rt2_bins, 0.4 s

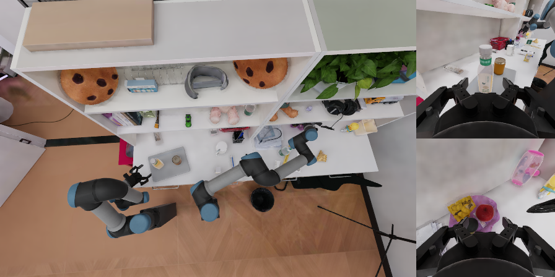R 537 -1090 136, 51 -44 -74, -65 -76 0, 85. L 346 191 159, 56 -72 -40, -79 -61 0, 85. Camera 123 -230 1553, 27 -4 -96, -14 -99 0

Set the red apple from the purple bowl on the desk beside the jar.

0 128 128 128 128 128 128 0 128 128 128 128 128 128 0
